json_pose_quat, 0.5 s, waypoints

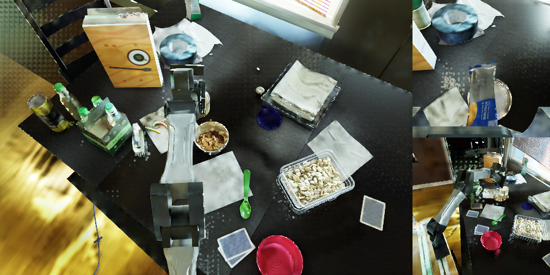R 622 219 99, 74 19 -64, 25 -97 0, 45. Camera 148 1 805, 46 17 -87, 31 -95 -1
{"arm": {"position": [0.622, 0.219, 0.099], "rotation": [0.052, -0.899, -0.115, -0.420], "gripper": 0.045}}

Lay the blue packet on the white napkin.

{"arm": {"position": [0.577, 0.195, 0.156], "rotation": [0.047, -0.897, -0.095, -0.429], "gripper": 0.040}}
